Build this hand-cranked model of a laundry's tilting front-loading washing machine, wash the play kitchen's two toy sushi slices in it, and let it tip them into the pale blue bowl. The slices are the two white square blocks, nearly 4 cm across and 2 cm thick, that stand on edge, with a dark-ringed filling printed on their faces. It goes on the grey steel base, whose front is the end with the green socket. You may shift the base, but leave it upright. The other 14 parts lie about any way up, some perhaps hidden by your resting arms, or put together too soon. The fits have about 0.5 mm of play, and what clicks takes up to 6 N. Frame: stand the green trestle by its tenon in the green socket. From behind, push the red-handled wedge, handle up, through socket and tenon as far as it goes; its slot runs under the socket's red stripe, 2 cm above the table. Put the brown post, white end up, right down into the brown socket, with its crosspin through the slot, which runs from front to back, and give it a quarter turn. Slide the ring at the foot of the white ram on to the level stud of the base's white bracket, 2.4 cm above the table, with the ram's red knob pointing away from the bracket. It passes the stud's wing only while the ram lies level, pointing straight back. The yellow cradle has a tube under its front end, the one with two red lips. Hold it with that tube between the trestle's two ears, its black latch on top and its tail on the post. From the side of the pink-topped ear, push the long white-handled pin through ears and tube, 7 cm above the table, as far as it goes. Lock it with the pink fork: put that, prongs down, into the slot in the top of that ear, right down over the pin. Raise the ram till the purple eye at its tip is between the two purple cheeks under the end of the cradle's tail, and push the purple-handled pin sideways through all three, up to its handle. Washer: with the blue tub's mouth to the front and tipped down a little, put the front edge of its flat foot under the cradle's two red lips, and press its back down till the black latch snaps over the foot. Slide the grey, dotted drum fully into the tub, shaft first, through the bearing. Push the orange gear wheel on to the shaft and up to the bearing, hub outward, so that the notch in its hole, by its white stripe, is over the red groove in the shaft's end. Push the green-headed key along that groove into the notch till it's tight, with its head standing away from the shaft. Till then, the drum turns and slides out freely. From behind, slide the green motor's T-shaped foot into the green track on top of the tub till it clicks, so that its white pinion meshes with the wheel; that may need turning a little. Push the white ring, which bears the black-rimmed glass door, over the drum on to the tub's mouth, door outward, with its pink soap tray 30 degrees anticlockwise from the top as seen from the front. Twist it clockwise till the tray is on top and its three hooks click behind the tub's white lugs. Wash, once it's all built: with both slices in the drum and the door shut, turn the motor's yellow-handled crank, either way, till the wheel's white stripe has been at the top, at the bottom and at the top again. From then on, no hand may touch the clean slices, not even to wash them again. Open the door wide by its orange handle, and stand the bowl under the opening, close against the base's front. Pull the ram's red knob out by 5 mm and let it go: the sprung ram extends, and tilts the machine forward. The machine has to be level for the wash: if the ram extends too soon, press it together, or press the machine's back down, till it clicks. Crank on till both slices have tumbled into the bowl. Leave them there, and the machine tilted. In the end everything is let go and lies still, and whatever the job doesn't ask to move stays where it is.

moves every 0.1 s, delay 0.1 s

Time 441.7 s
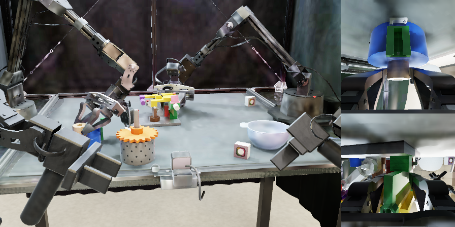C517 R498585518483526405598498482036 L438583453444564448432499573036

L501499500500500499465
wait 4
R500501500500500499514
R500501500500500499509
R500501500500500499508
hold
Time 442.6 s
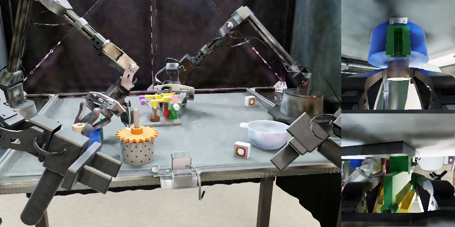C517 R499585518483526405598496481046 L438583453444564448432499573036

hold
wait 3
R500500506
R500500511
R500498516
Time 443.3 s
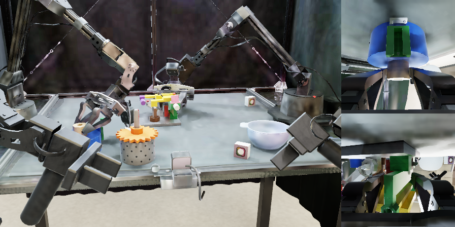C517 R498585519484526405598497483045 L438582453444565448432500573036

R501498520
R501495522
R502495522
R504492529
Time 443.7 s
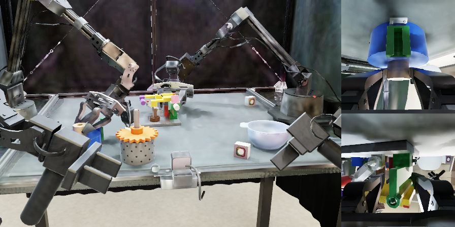C517 R498584523484526405598497483045 L438582453444565448432500573036

R506490538501501499500
R506489541
R515487537507501496500 L501489500
R524485532512500493500 L501478500
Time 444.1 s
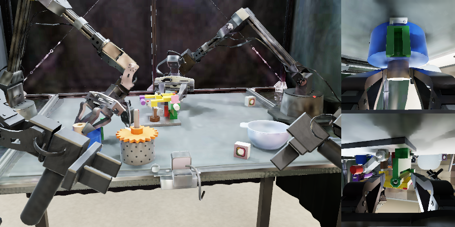C517 R500580534485528405598495483045 L438582453444565448432500573036

R521483523511500494500 L502477500
R524482518512500494500 L510475507501501494490
R528483516514499492500 L517473515503502489490
R524485513511500494500 L517477515503501490490
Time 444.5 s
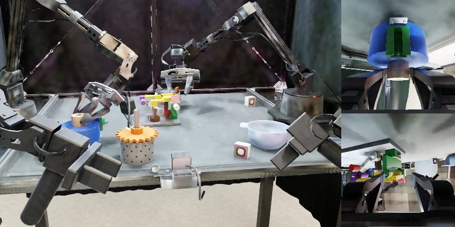C517 R508576541489542410598489483045 L438574454445566450434501575036

R525486514512501494500 L522481521504501487490
R530486515515501492500 L526483526504502484490
R523488513512501494500 L522488522503501486490
R524488513512501494500 L523487523504501486490
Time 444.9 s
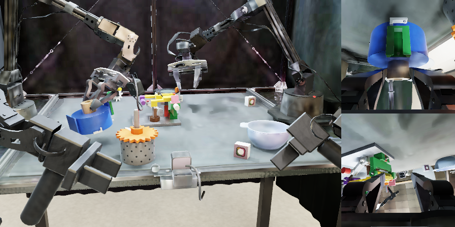C517 R516572545495556418597483482045 L444568461454576454436508577036

R528487513514501493500 L526486526505503483490
R522489511511501495500 L523489521504502486490
R523490507512499495500 L524488523504502486490
R526490504514498493500 L527486527505503484490
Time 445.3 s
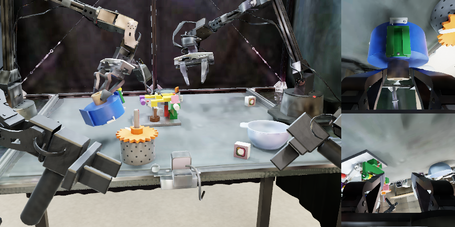C517 R523568548500568427596479480045 L450565468464584458440514579036

R521491503512498495500 L524487523505502486490
R520492497511496495500 L525486525506502486490
R521494492512494494500 L528484528507504485490
R518495491511495495500 L526484526506504487490
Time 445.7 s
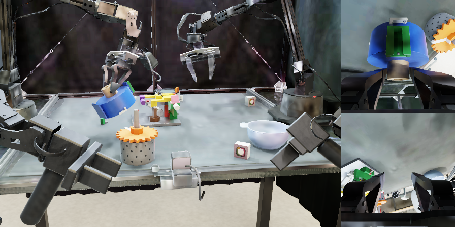C517 R530565549507578438595476480045 L456561476475590465446518583036

R518495488511494495500 L527484527507504487490
R521496486512493494500 L530483531509505486490
R518496488510493495500 L527486527508504488490
R518496487510492496500 L528485529508504488490
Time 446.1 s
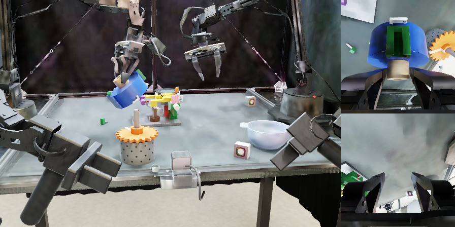C517 R537563544516585450595472484045 L464556484486595473454518587036

R520497486512492495500 L530484530509505487490
R517497487510493495500 L527487528508504489490
R518498485511491496500 L528488530509504490490
R521498485512490496500 L530487532511506489490
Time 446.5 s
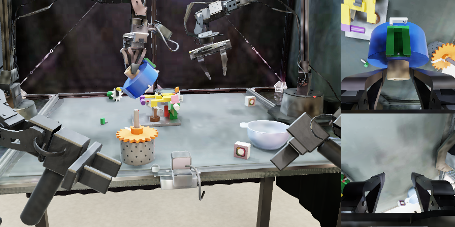C517 R542561540524590464595470489045 L471551493497598482462515591036

R516498488510492497500 L525489526509504491490
R517498488510490498500 L526492527509504492490
R519498487512488498500 L529493531510505491490
R521497485514485499500 L531495534511506491490
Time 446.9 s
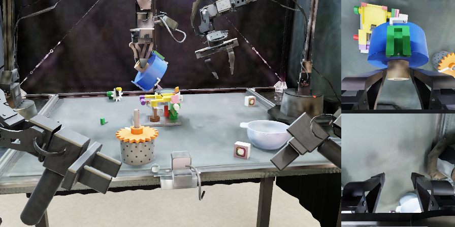C517 R548559535530593480595469495045 L478548501504600492470509595036

R521498484514484500500 L531496535512505490490
R520499485514484500500 L528497532511505491490
R520498486514484500500 L527496530510505491490
R519499487513485500500 L525498526509504492490
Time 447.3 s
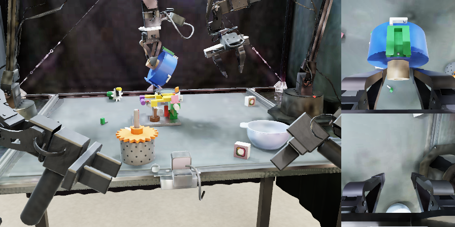C517 R555557529530595502595470508045 L486548510513599503478500598036

R517499489512486500500 L523499523508502493490
R512501494508491499500 L517499516506501495490
R510503495506493499500 L513502513504501496490
R509503496506494498500 L511505511503501497490
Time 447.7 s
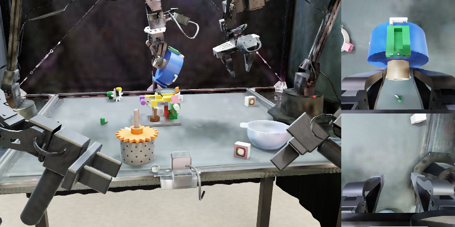C517 R559555525526595517594471518045 L491548516518598509481494598036

R509503495506494498500 L510508510503500498490
R508502496506494498500 L509509509
R508503497506494498500 L507509507
R506503499504496498500 L506508507
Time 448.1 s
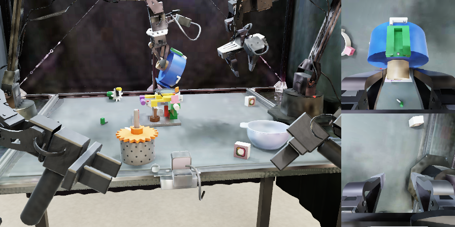C517 R562555523524594525593471522045 L493550517519598511482493598036

R505504499504496498500 L505507505
R505504499504497498500 L505506505
R504504499503497497500 L505503506
R503504501502499497500 L506501505501500498490
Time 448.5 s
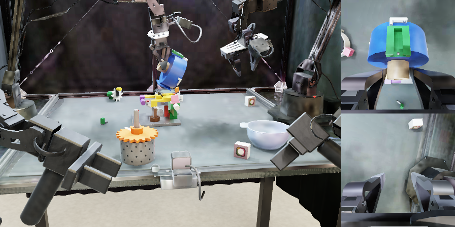C517 R563554521522593529592471525045 L494552517519598511482493598036

R502504503 L505500506
R501505502 L505499505
R501505502 L504500506
R501505502 L504500505
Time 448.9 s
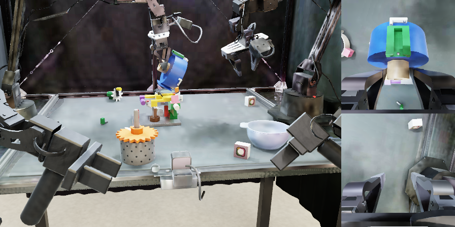C517 R564554521522593530592470526045 L494552517520597511482493598036

R501505502 L504500505
R501505502 L504500505
R501504502 L504500505
R500502501 L503500506
L504500505
L503500505
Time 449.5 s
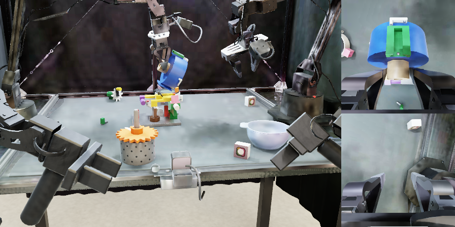C517 R564555522524592531591468525045 L494552517520597511482493598036

L503500506
L503500506
L503500505
L503500505
L503500505
L502500504
L502500502
